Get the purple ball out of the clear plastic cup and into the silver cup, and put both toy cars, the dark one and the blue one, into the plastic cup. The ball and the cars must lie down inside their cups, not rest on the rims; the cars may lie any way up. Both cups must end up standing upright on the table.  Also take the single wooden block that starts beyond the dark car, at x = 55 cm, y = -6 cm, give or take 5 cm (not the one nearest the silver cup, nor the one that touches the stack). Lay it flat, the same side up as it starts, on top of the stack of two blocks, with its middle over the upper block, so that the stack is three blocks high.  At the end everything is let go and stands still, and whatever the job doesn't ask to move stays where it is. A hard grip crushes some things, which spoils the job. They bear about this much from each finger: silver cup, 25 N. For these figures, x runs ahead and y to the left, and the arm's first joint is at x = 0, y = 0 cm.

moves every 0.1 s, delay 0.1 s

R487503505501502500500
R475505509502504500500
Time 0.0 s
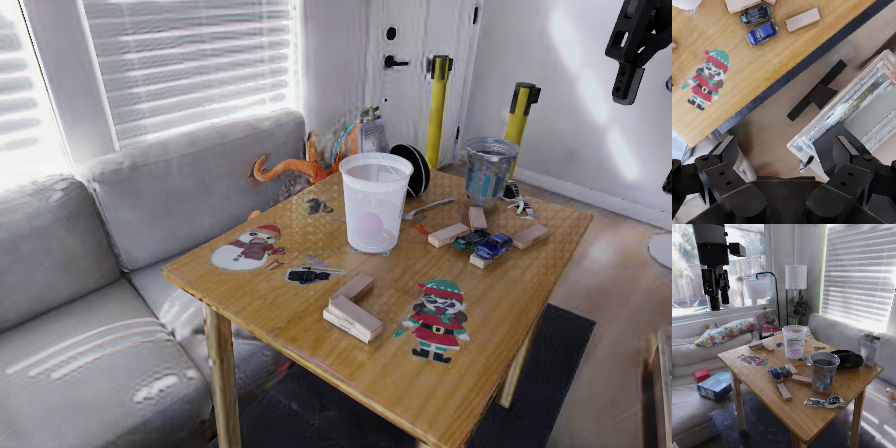C531 R585536371501600499597499525085

R452510517505508499500
R433514524507513498500
R418518529511518498500
R409521533514523497500
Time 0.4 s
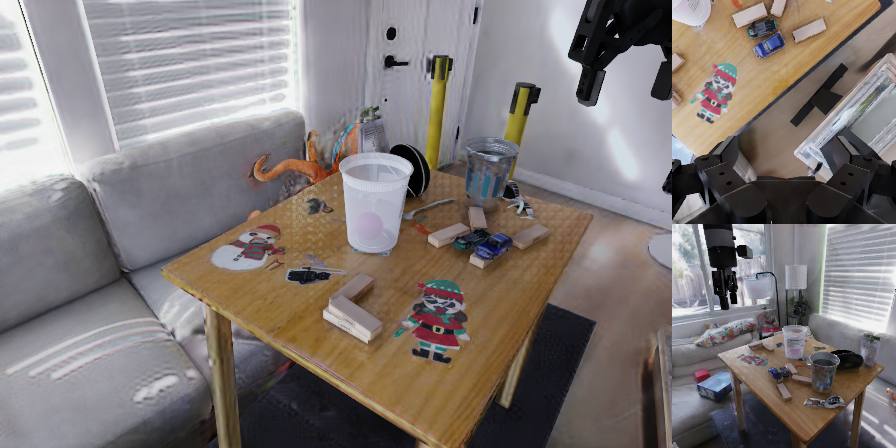C531 R573538375502600503598497518085

R404524534517529497500
R401525535520533497500
R403526534523538496500
R405527533525542496500
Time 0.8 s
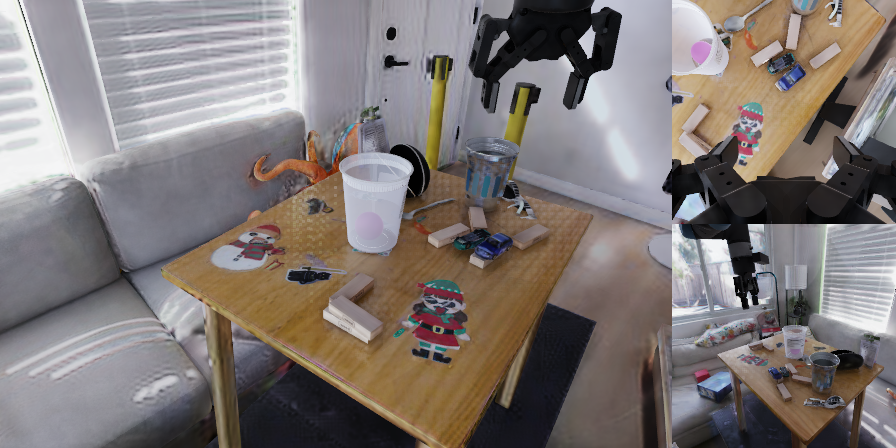C531 R551543384508598517599493493085

R412527530527545495500
R419527528528546495500
R428526525529547495500
R436526522530547495500
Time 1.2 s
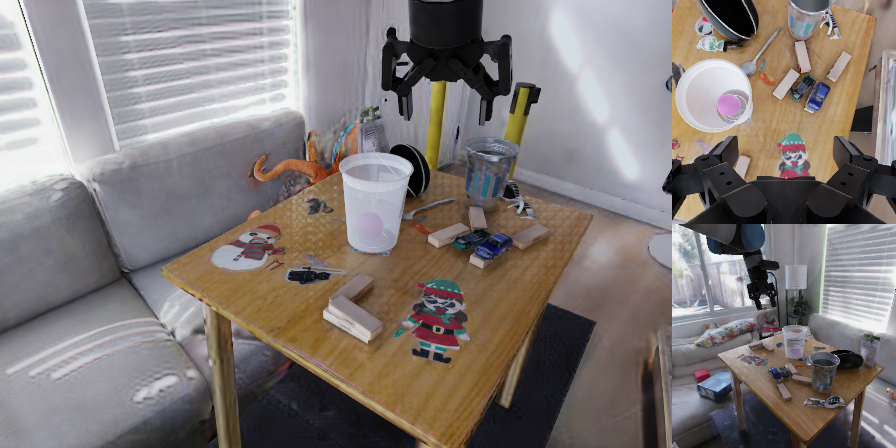C531 R530549392522592533589495455085

R447526518529546495500
R455526515528545495500
R468524510524539496500
R478522507520532496500
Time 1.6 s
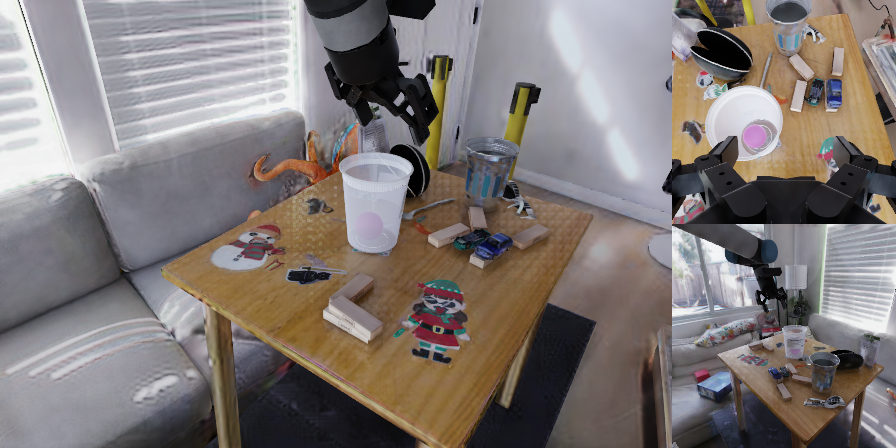C531 R517554396540582541565507424085

R487516504514522497500
R493511502509514498500
R497507500505507499500
R499504500502503499500
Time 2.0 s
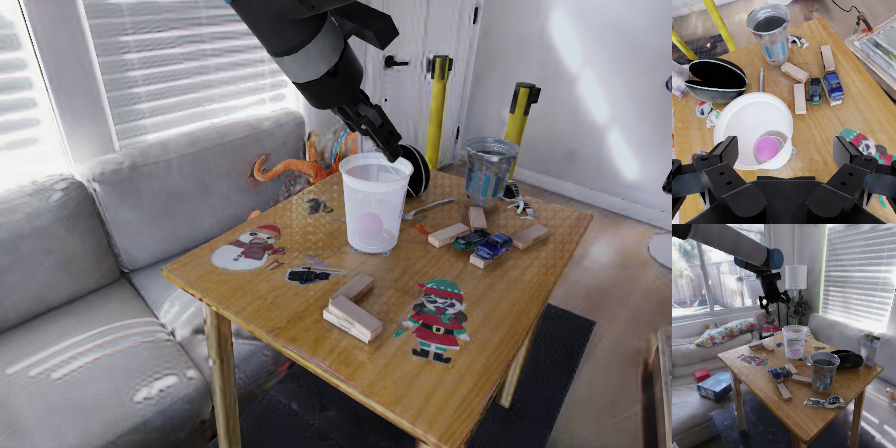C531 R514558397549576542551515415085

R500503499
R500502499
R500502499
hold
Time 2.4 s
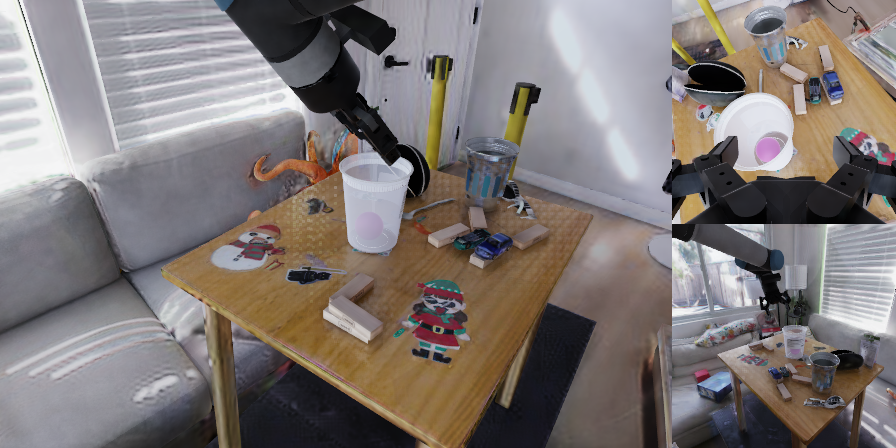C531 R514558397549576543550515415085

hold
hold
hold
hold
R505510503500500500460
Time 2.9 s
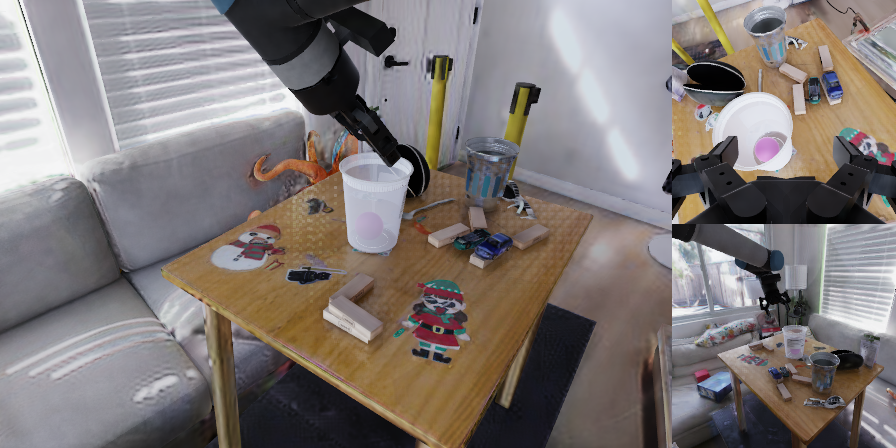C531 R514559397550576542550515415085

R509521506500500500460
R515533510500500500460
R520542513
R523544516500500500466
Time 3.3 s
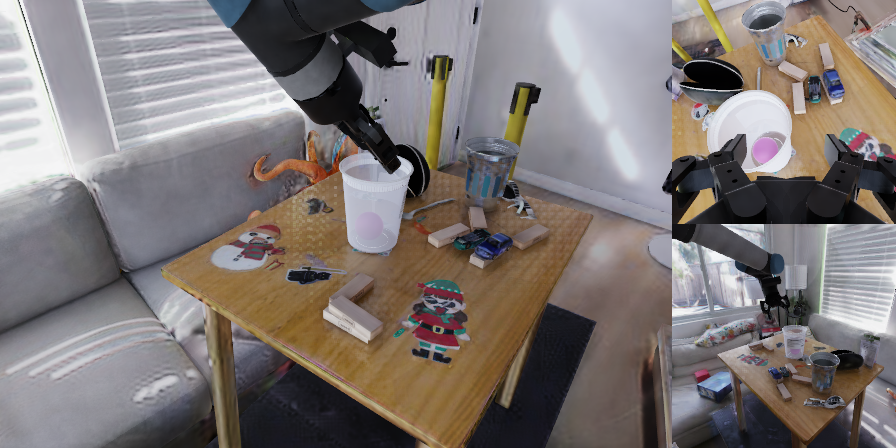C531 R516564398550576543550515415055

R524544518500500500481
R522537517500500500491
R520531515500500500491
R514521511
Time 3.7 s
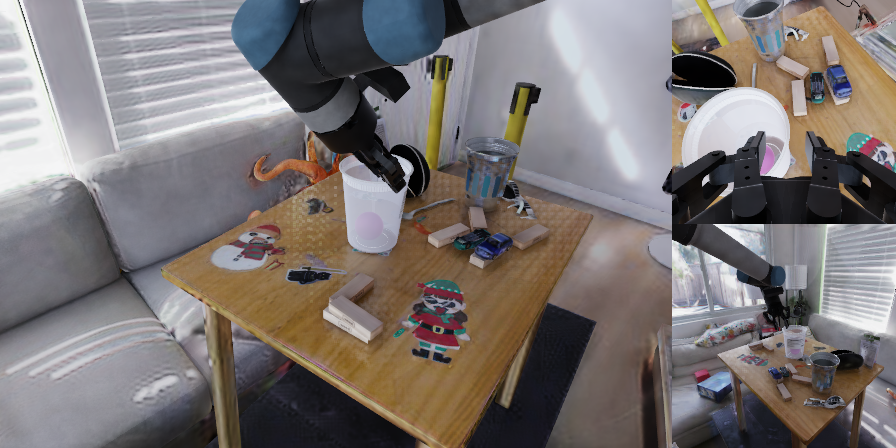C531 R521574402550576543551515415036

R510514507
R506508505
R504504503
R503503502
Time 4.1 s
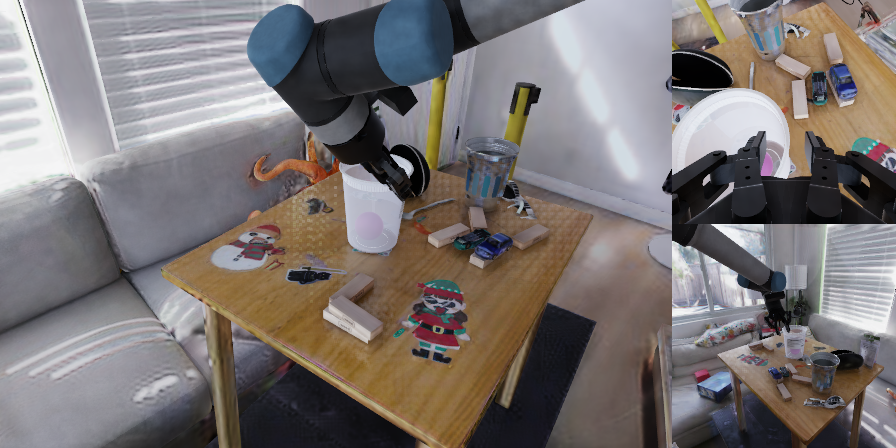C531 R523577404549576543551515415036

R502502502
R502501501
hold
hold
